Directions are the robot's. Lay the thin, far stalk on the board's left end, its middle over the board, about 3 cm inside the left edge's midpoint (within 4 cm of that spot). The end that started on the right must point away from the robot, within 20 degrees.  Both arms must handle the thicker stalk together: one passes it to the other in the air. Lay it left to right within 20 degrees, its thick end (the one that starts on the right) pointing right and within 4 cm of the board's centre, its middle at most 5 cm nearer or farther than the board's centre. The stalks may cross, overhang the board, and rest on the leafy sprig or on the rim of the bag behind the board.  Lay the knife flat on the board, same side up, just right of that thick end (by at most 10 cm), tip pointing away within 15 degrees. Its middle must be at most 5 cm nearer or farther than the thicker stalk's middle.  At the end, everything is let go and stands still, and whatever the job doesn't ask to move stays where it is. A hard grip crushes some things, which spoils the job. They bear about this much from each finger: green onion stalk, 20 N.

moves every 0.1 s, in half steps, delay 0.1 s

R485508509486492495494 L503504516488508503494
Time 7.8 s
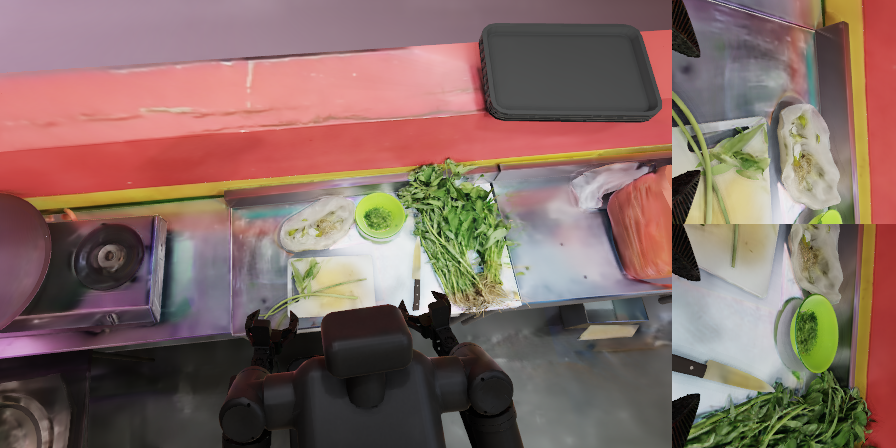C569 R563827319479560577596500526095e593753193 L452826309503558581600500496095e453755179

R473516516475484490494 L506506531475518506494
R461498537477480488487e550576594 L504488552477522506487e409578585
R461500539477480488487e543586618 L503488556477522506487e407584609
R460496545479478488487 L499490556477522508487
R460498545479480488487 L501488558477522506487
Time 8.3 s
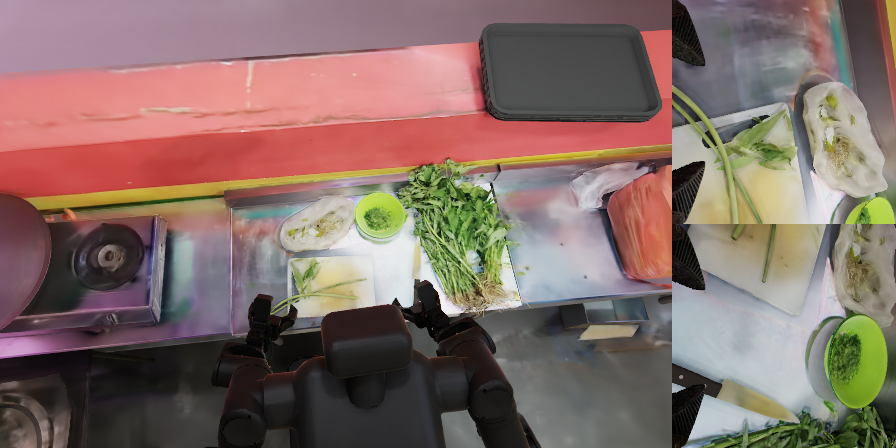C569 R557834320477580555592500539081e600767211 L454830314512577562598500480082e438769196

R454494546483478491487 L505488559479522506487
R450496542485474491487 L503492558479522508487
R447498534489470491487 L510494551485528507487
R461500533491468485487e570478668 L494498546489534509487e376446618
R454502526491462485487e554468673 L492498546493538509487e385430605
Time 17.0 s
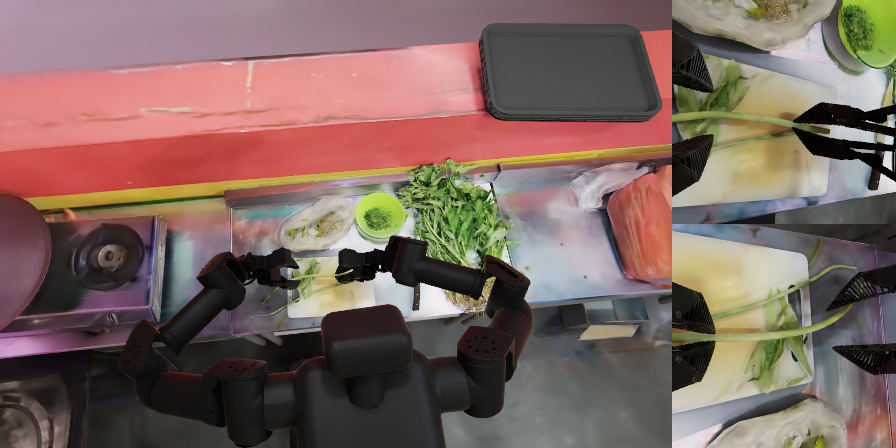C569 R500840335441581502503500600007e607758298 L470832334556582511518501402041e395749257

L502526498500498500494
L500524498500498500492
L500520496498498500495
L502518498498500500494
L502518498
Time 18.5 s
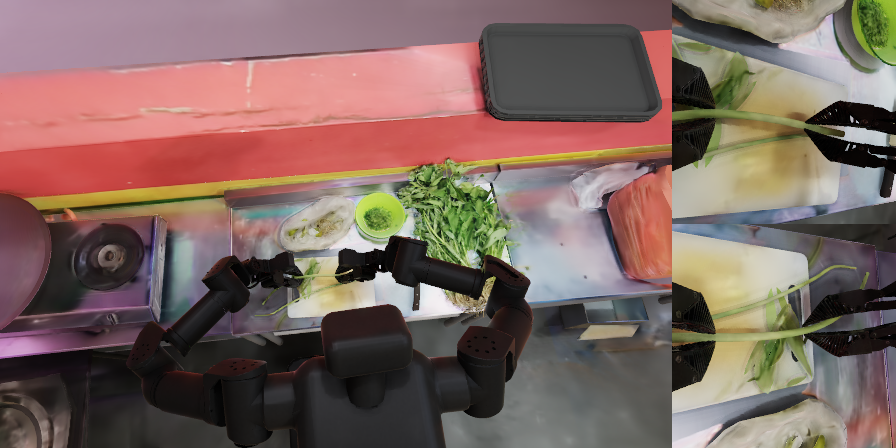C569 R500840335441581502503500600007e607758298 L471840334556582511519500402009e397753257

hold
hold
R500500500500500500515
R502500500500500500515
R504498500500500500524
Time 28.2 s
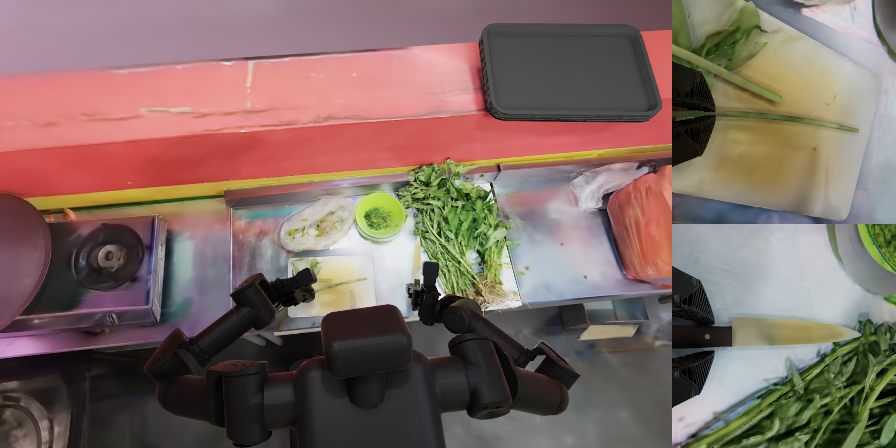C569 R571855329505589544599500488024e626763247 L480852324544588518537500407005e403762253

R502466502500500500488 L500466504
R504454502500502500494 L500460506
R504468504500500500494 L499472508
R504488502500500500494 L501486508
R504498500500500500504 L500496504
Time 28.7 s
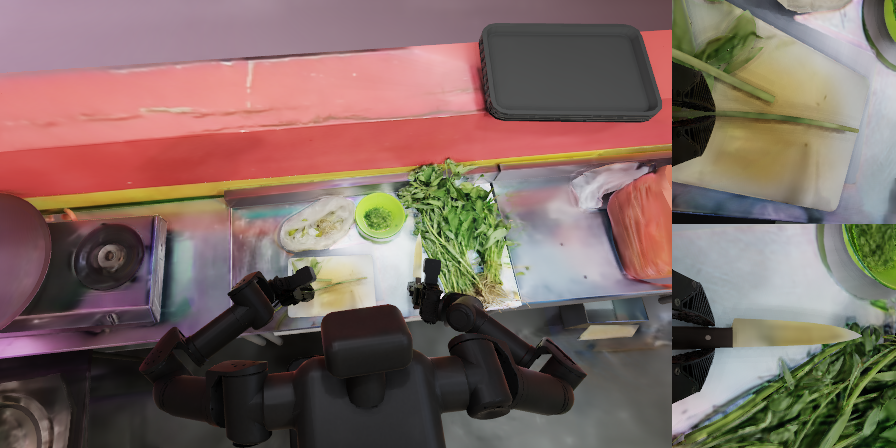C569 R571848329504590544599501488022e628760248 L480847324544588518537500407005e402761253

L502496504
L502496504
L502496504
L500496504
L500498502
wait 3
R481496492 L494478505500484496500
R463494483500498500500 L485458509502468494500
R440494473500496500500 L481464508502462496500
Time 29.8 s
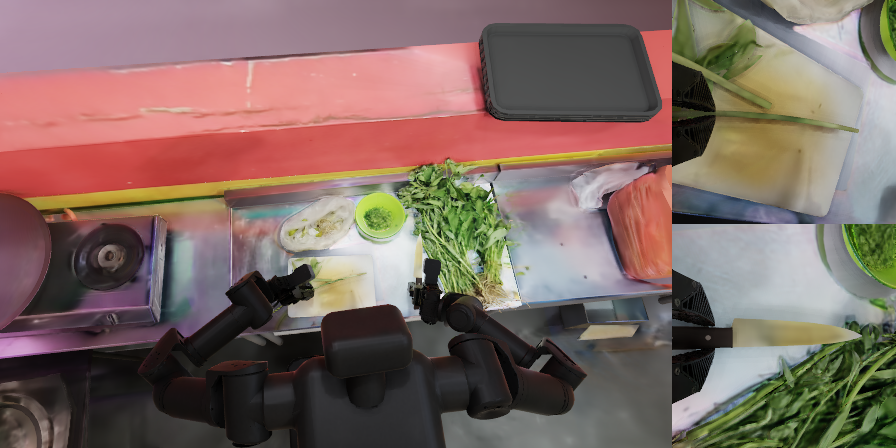C569 R570848328505590544599500488022e628761248 L479843325544587522545501410005e402761252

R434492469500494500500 L484478503500462496500
R424492472500494502500 L488490503502462496500
R428494476500494502500 L486500503502462498500
R423496482500494502500 L488504499500462496500
R423498486 L488504503500462496500
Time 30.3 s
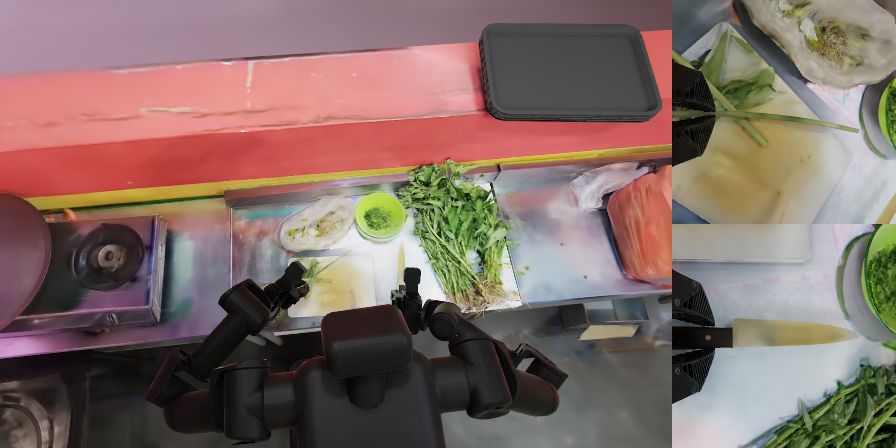C569 R555846321504590544600499493022e620768246 L474838328535585539573502431005e408768241

R421498489500494502500 L486504503500462498500
R422500492500494502500 L488502501500460496500
R424500496500494502500e434540495 L490502501502460496500
R422502496500494502500e428538494 L488504501502462496500
R424502500500496502500 L488504501500462496500
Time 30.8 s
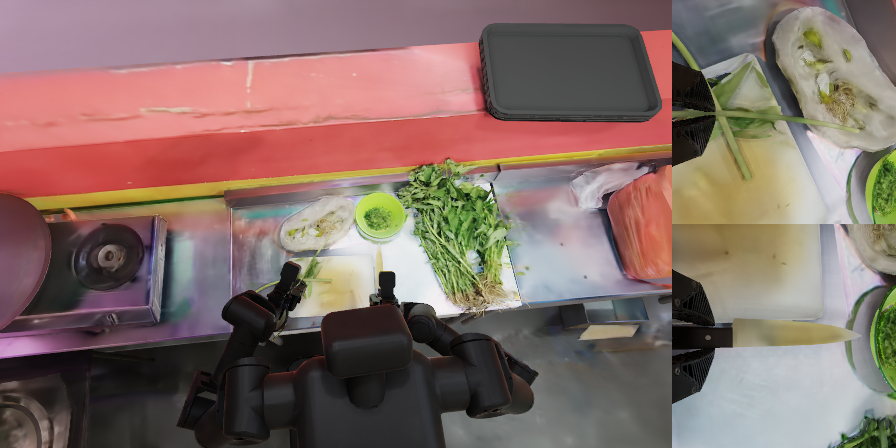C569 R537846319502590544600499498022e607777247 L470838331520583551592502461005e425779230

R424502502 L484504501500460498500
R421502506500496502500 L488504503500460496500e568518475
R421502504500494502500 L490504501500462496500e558510481
R431504504500494500500e437518507 L482506503502462498500
R440506503e444514503 L488506501502464496500
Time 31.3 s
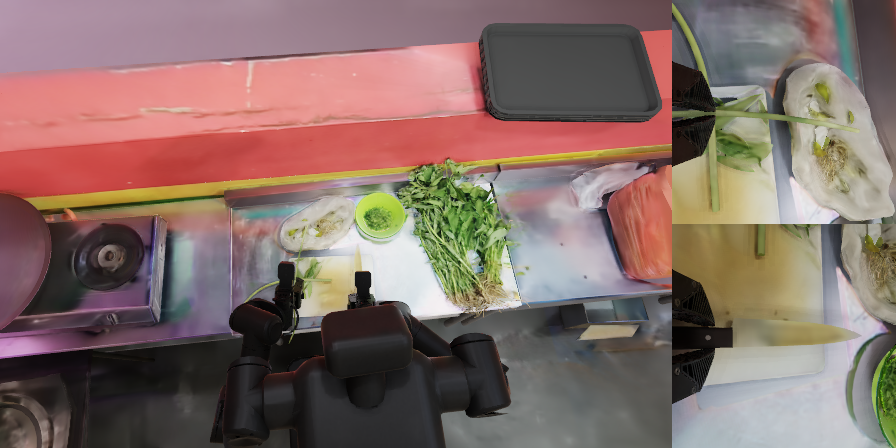C569 R519847320500590544600499501022e592784249 L465838333501582557600501496005e443785224

R462504501500498502500 L494508498498478498500
R482510501 L498522496498486498500
R492518501 L496530500500488498500e478496494
R492520497 L500534494498490500500e468494495
R492512497 L495528494498494502500
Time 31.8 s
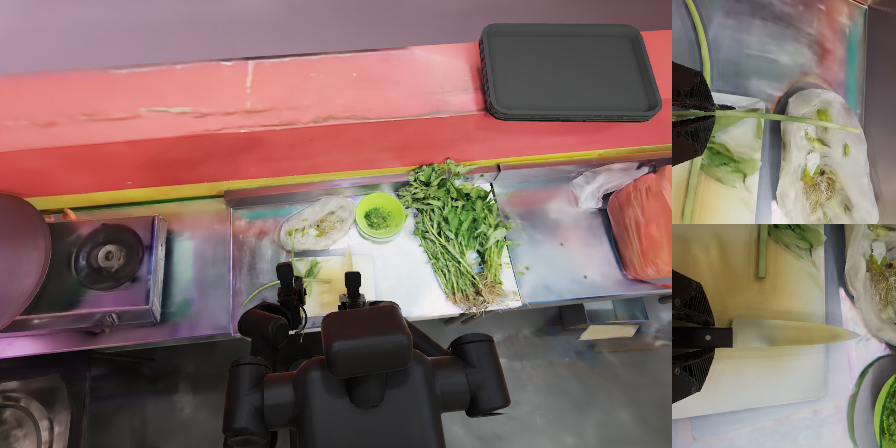C569 R513850320499590544600500503022e586785250 L463841334492581558599499515005e450785221

R494508500 L502520494
R496508500 L500520494
R496508500 L502522494e468496503
R496508498 L502520494e463494505
R496508498 L498520496
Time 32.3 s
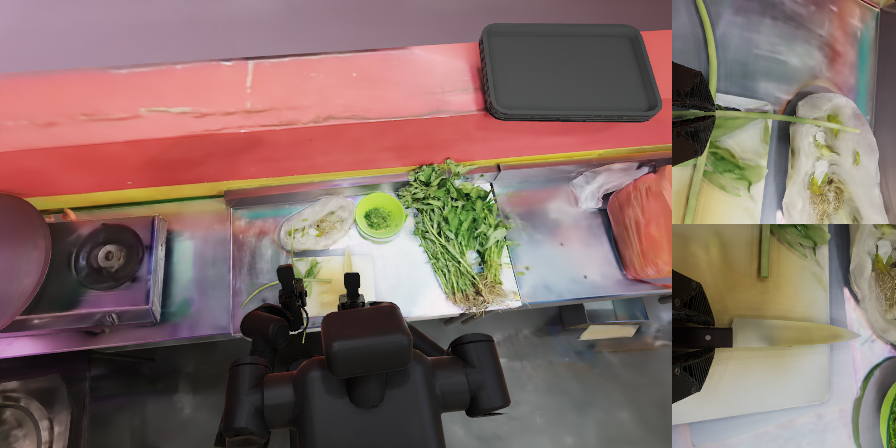C569 R513852320499590544600500503022e586785250 L463846333491581558599499517005e445784221

R496508498 L502516498
R496506498 L502510498
R496502500e501500510 L500504498e488498505
R496502498e501500510 Le488498505
hold
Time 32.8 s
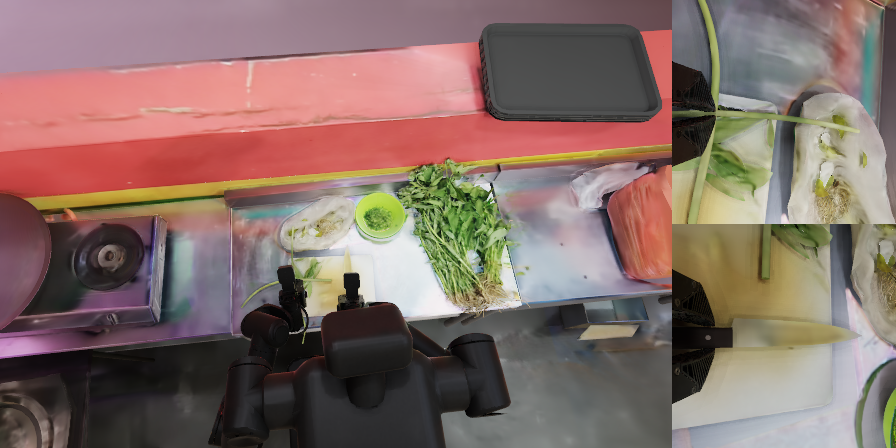C569 R512853320498590544600501503022e586785250 L463848333491581557599499517005e442784221

hold
hold
R500502500498498500514 L500502498498500500516
R500500500498498500513 L500500500500500500516
R502496500500500498518 L500496502500500500521
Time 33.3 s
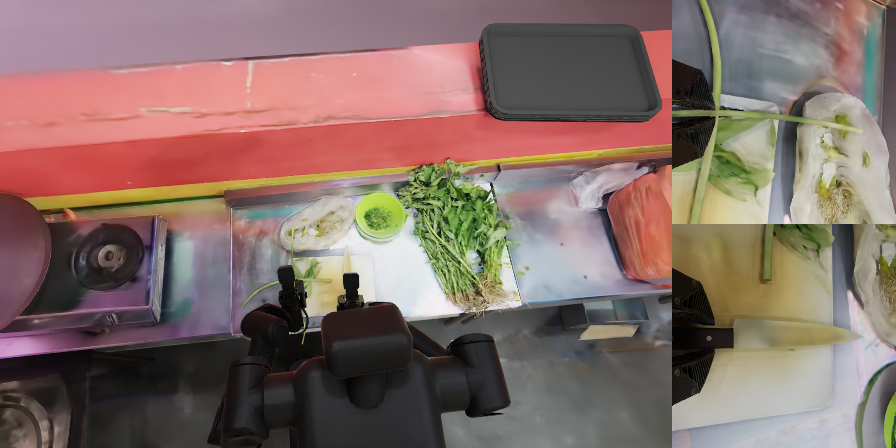C569 R512853320498590544600500503027e586785251 L463848333491582557599500516011e441784222

R502494500500500500512 L502496498500500500513
R500472502500500502513 L496472502500500500514e479496508
R504452504500500500509 L494452503500500500509e479498512
R529434510502498500512 L461434507502504502518
R553428512502494502508 L442426503502506500515
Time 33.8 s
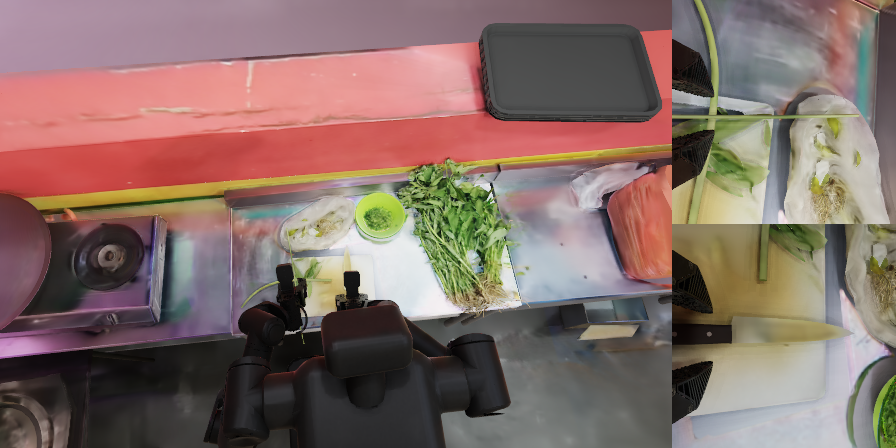C569 R513846320499590544600500504047e588785252 L462842333492582556599499515034e438783223

R577426518502492500511 L413422505504506504524
R585428517500492500508 L409424503502506502518
R555456515502496500505 L439454505502502502512
R521486510e509496493 L469482508504498504505e474490502
Re493504491 Le482492499
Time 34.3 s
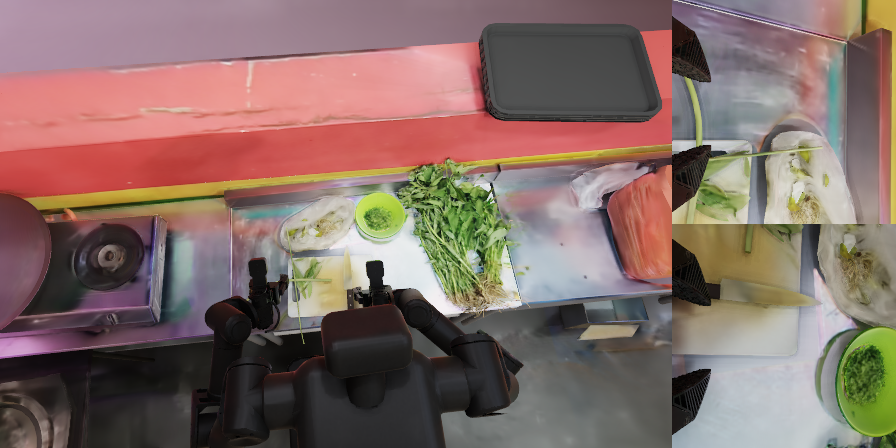C569 R528832323496590544600500509059e600781254 L447827333494582558599499511060e430780224

R496498498 L500502496
L502502496
R498496500
hold
hold
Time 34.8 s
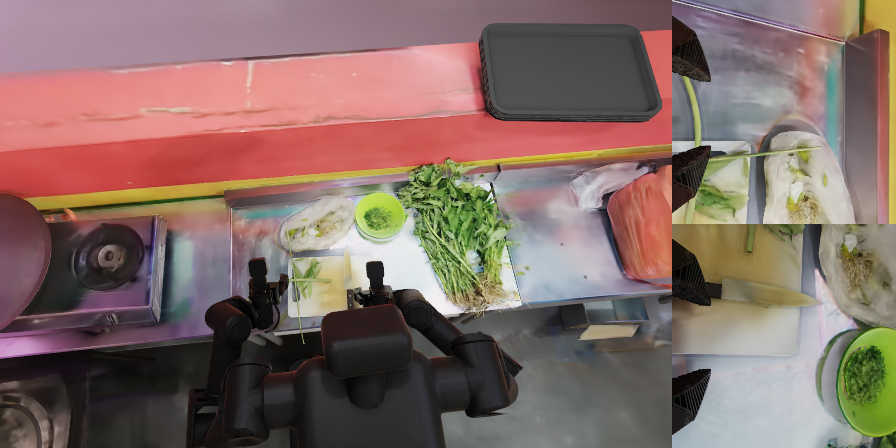C569 R528832323496590544600500509059e600781252 L447827333494581558599500511060e428779224

hold
hold
hold
hold
hold
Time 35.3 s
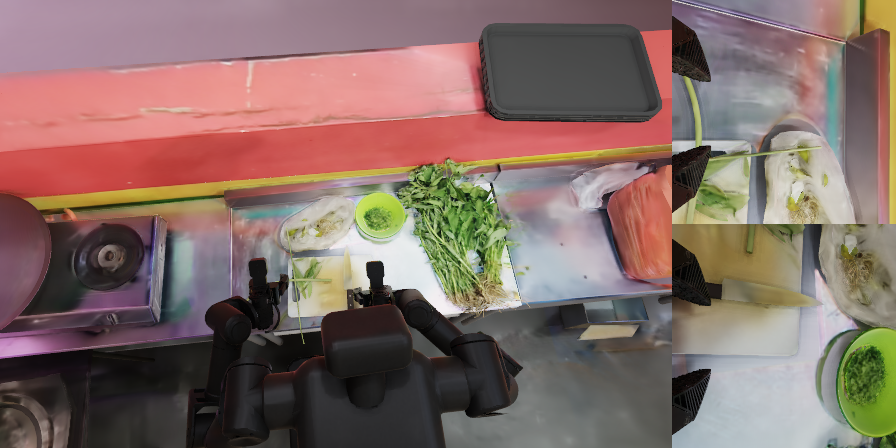C569 R528832323496590544600500509059e600781252 L447827333494582558599500511060e428779224

hold
hold
hold
hold
hold
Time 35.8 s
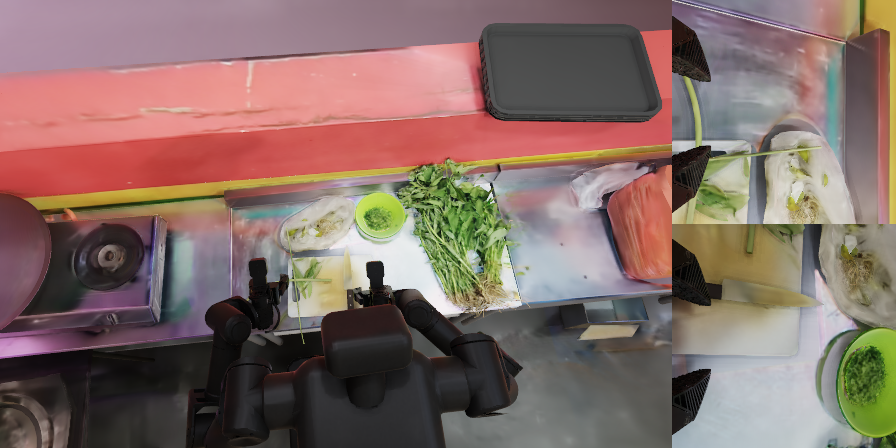C569 R528832323496590544600500509059e600781252 L447827333494581558599500511060e428779224

hold
hold
hold
hold
hold
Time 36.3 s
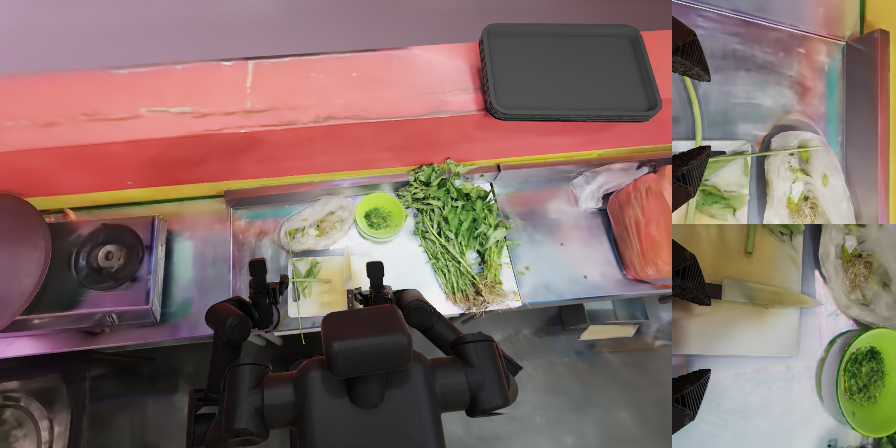C569 R528832323496590544600500509059e600781252 L447827333494581558599500511060e428779224

done
